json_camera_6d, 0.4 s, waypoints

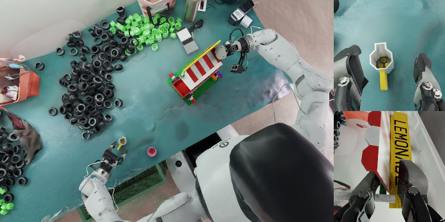R 221 -258 981, -93 35 -12, 20 20 -96, 23. L -249 197 1171, 48 -73 48, 82 57 5, 65. Camera 1265, 0 -4 -100
{"right": {"position": [0.221, -0.258, 0.981], "rotation": [0.312, 0.916, 0.252, 0.200, 0.196, -0.960], "gripper": 0.023}, "left": {"position": [-0.249, 0.197, 1.171], "rotation": [0.309, -0.373, -0.875, 0.822, 0.567, 0.049], "gripper": 0.065}}

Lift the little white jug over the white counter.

{"right": {"position": [0.220, -0.259, 0.981], "rotation": [0.313, 0.916, 0.252, 0.200, 0.196, -0.960], "gripper": 0.024}, "left": {"position": [-0.284, 0.232, 1.192], "rotation": [0.250, -0.460, -0.852, 0.867, 0.497, -0.014], "gripper": 0.064}}
